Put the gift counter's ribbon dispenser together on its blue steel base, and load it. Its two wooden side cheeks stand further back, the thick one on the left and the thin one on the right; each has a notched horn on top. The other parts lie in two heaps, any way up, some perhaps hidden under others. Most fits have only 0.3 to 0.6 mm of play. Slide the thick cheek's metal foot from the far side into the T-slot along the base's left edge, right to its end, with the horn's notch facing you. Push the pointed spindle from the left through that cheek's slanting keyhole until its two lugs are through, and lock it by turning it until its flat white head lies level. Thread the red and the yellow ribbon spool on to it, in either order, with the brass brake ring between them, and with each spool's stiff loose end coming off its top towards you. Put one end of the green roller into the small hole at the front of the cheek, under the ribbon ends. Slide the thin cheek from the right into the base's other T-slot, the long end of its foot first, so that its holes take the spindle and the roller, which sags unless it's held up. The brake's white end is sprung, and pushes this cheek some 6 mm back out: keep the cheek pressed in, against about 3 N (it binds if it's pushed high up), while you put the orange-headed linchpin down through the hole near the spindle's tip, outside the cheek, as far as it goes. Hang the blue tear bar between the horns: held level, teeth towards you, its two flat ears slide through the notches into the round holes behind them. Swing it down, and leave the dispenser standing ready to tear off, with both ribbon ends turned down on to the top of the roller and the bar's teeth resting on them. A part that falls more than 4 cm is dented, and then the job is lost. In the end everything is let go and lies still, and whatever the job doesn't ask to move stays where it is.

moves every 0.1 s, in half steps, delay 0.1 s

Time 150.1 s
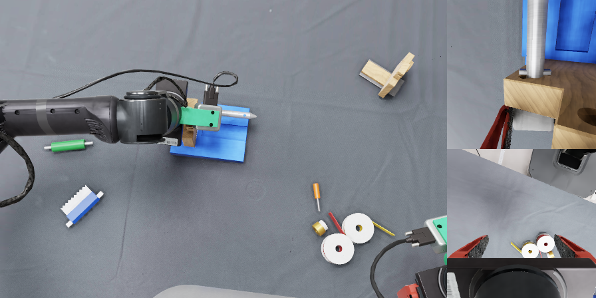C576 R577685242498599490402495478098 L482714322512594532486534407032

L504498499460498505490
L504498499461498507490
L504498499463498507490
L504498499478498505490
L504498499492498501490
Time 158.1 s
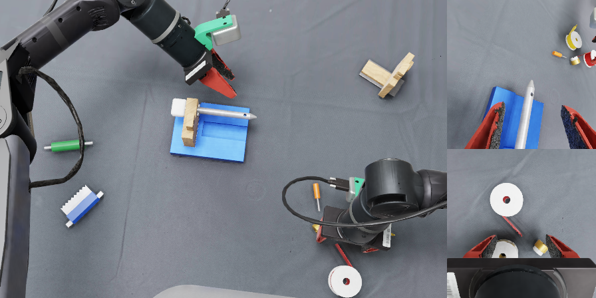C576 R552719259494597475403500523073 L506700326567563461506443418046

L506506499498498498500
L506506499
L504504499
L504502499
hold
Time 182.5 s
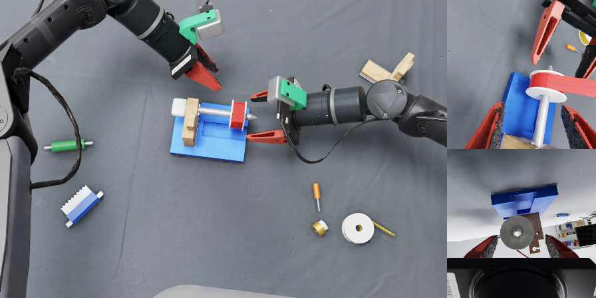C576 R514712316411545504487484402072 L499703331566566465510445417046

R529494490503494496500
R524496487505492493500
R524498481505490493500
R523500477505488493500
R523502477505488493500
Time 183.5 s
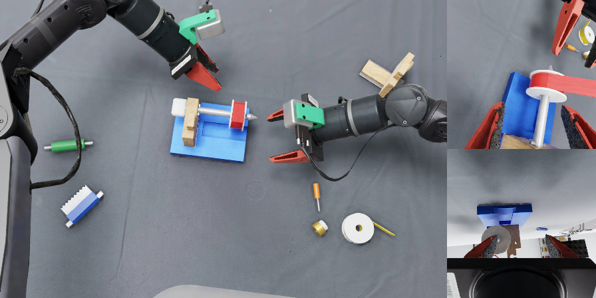C576 R523713306416554493502490401072 L499703331566566465510445417046

R523502477505488493500
R523502477507488491500
R517498488505492495500
R517498488503492496466
R520500483503490494466
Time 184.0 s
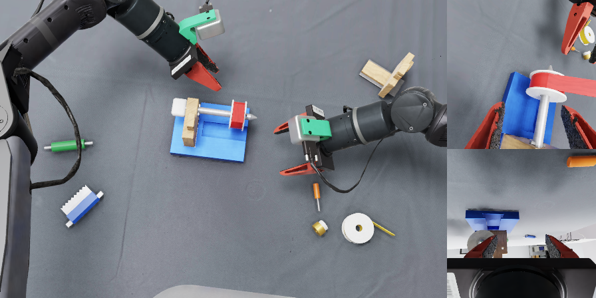C576 R526714300420558487511493401065 L499703331566566465510445417046

R521500477505488493479
R523500479505488493500
R523502477505488491500
R517500488505494495500
R515500488503494496500
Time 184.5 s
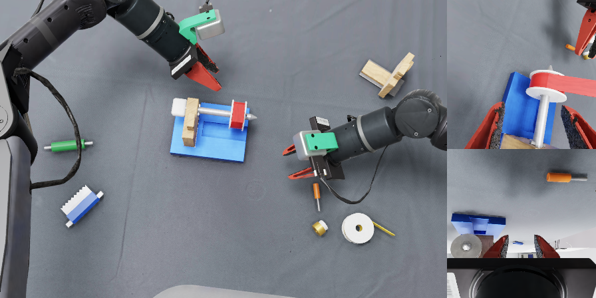C576 R530715294424563482520496402038 L499703331566566465510445417046

R520502483505490493500
R523502477505488491500
R523500477505488493500
R523500479505488493500
R523502479505488491500
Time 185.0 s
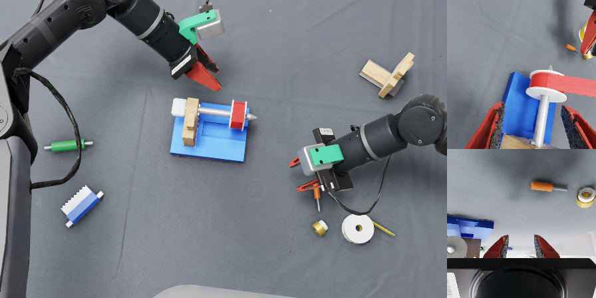C576 R534716289429567477529497404038 L499703331566566465510445417046

R521502479505488491500
R521500477505488493500
R523500477505488493500
R523502479505488493500
R521502479505488493500
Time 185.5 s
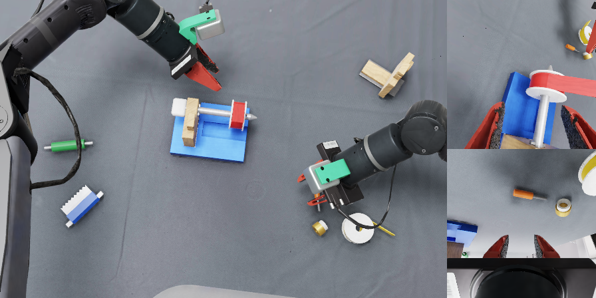C576 R538717283436572472538499408038 L499703331566566465510445417046

R521502479505488493500
R519502479505490493500
R518502481505492493500
R518502481503492496500
R516502484503492496500
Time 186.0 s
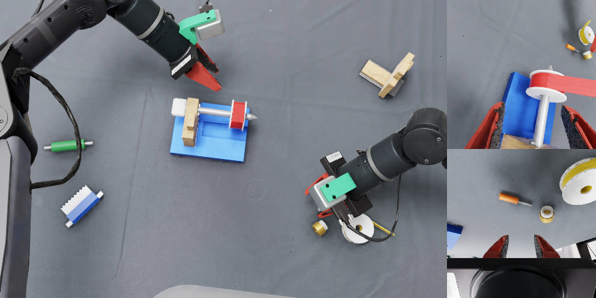C576 R541717278442576470547501412038 L499703331566566465510445417046

R515504488503494496500
R513502488501494496500
R515502488501494496500
R513502488501494496500
R511502488501494496500
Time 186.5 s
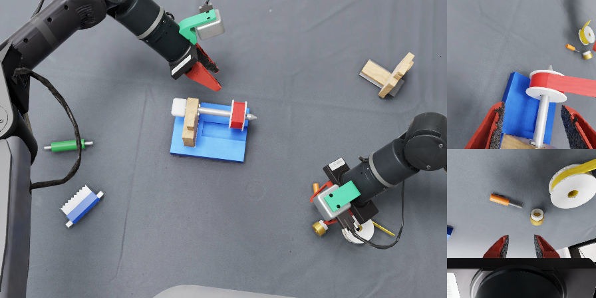C576 R544718275447578468552500414038 L499703331566566465510445417046

R511502490
R511502490502496498500
R511504490
R509502493502496498500
R509502493
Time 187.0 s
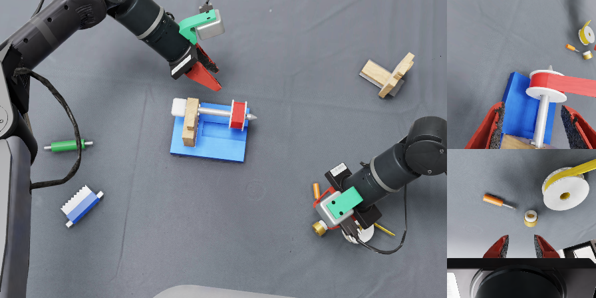C576 R545718273449580467554501416038 L499703331566566465510445417046

R507502495502496498500
R507502495
R507502493
R507502493502498498500
R509502495
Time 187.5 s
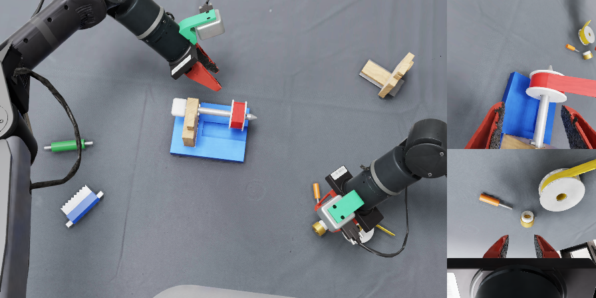C576 R546718271450580467556501417038 L499703331566566465510445417046

R509500495500498498500
R509500495500498498500
R507500495500498498500
R507502495502496498500
R507502495
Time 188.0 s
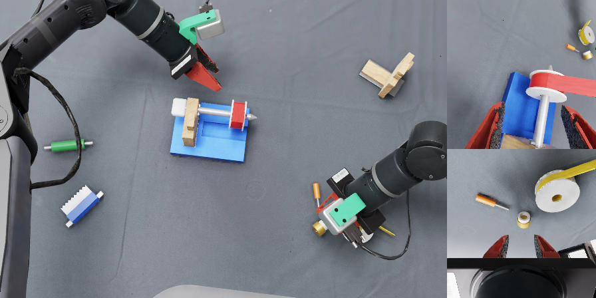C576 R547718270452581467558501418038 L499703331566566465510445417046

R507502493
R505500495
R506500497
R506500499
R506500499
R504500499
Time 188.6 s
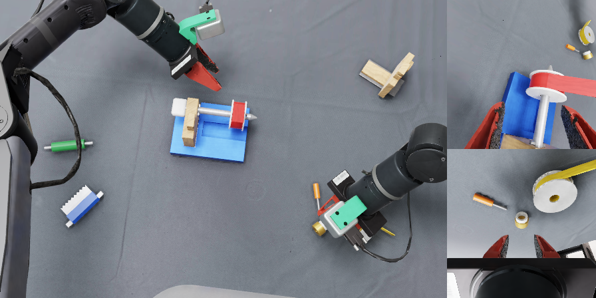C576 R547719270452581467559501419038 L499703331566566465510445417046

hold
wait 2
R498512498
R494522497
R489530493
R485530496
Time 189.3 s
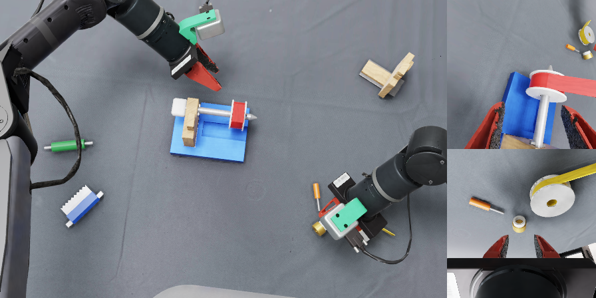C576 R548721269453582467559500419038 L499703331566566465510445417046

R485522496500500500500
R487520496
R487520496
R487522496
R487520496
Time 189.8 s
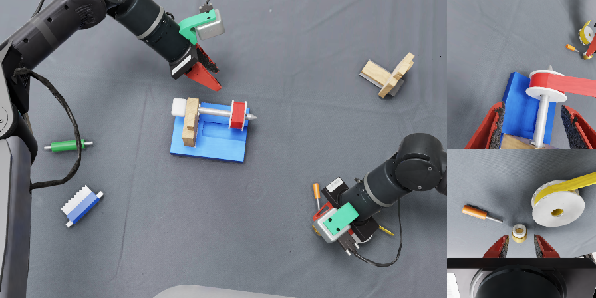C576 R546727268454582467559501419038 L499703331566566465510445417046

R492512499
R494506499
R494502501
R494502501
R494502501500500500462
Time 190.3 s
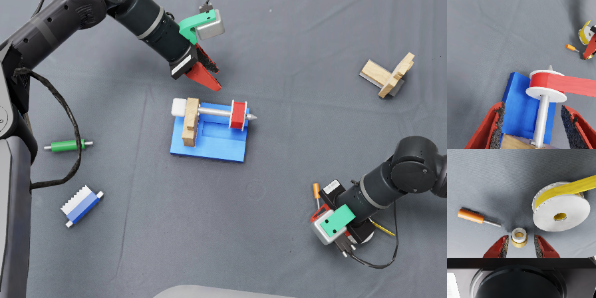C576 R546728267454582467559500419038 L499703331566566465510445417046

R494502501500500500462
R496500501500498500476
R498500500500500500477
R498500500498500500477
hold
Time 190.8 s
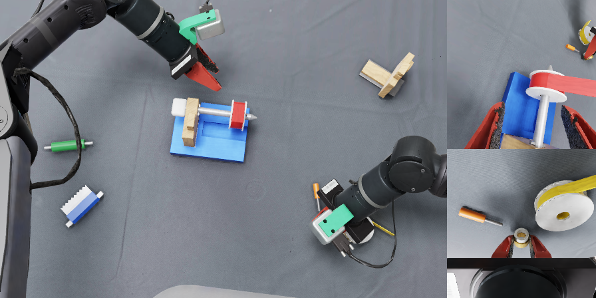C576 R545729268454582467559500419024 L499703331566566465510445417046

hold
hold
R502488500
R504476501
R504468501
R504464503
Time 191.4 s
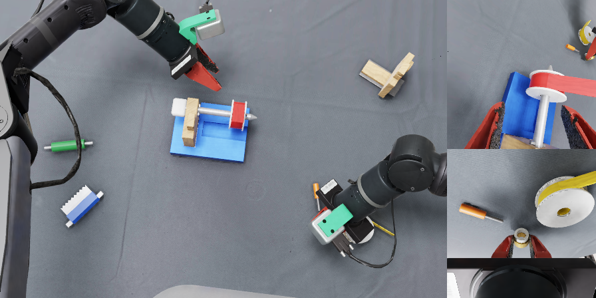C576 R544727267454582466560500420024 L499703331566566465510445417046

R508464503
R506472503
R506486501
R504494499
R504496499
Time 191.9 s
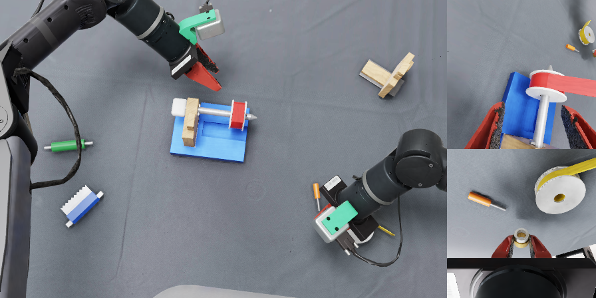C576 R545722268454582466560501420024 L499703331566566465510445417046

R504496499
R504496499
R502496500
hold
R495498511500504500490
R489496522498510498490
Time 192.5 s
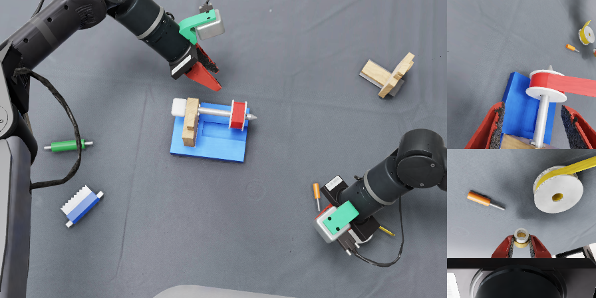C576 R545721268454582466559500419024 L499703331566566465510445417046

R486496528498512498490
R480496531498510500490
R478496529498510500490
R478496529498510500490
R483498522498506500490
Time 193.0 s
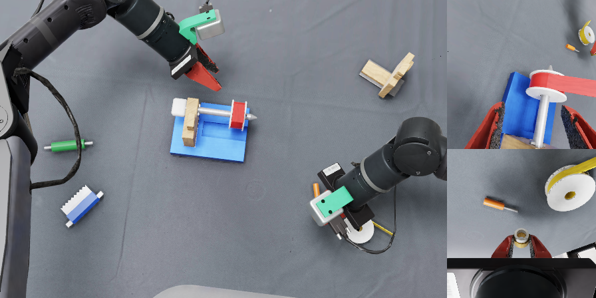C576 R543720274452582469551497414024 L499703331566566465510445417046

R485498522498508500490
R483498524498510500490
R482496531498512500490
R480496531498512500490
R480496531498510500490
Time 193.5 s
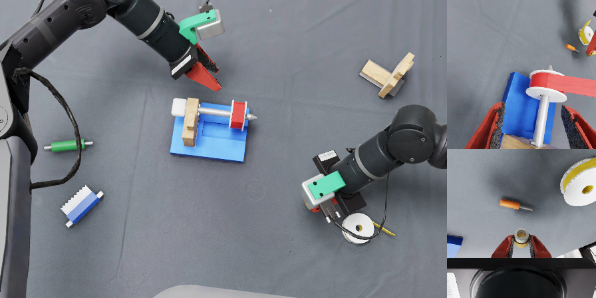C576 R540720280450581471543495410024 L499703331566566465510445417046

R480496529496510501490
R483496522498508500490
R483496522498508500490
R483496526496510501490
R480496531496512501490
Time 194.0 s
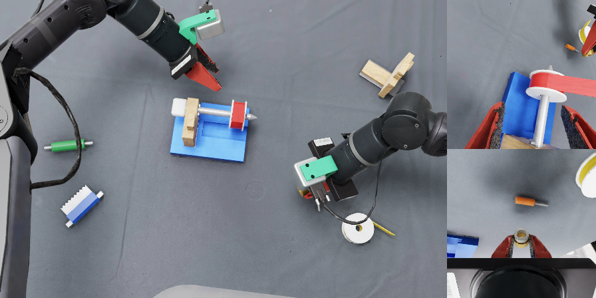C576 R537719286447581473535491407024 L499703331566566465510445417046

R480496529498512500490
R480496529498512500490
R480496529496512501490
R485498520498508500490
R485498520498508500490
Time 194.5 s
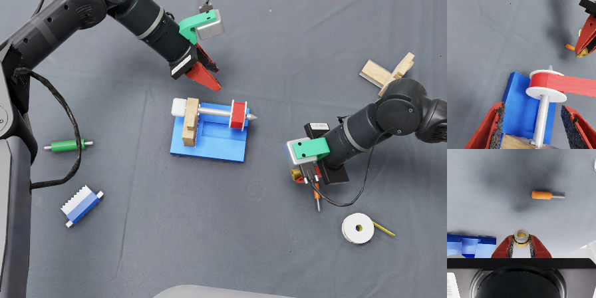C576 R534718292445580476525488404024 L499703331566566465510445417046

R483498524498510500490
R482496531496512501490
R480494529496512501490
R480494529496512501490
R479494527498510500490
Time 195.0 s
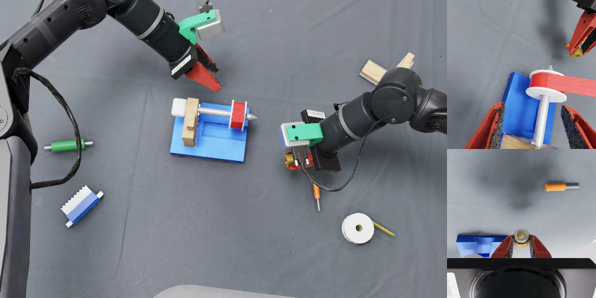C576 R531718298443579479515485402024 L499703331566566465510445417046

R480496529498512500490
R480496531496512501490
R482496529496512501490
R481496527496510501490
R481496523498510502490
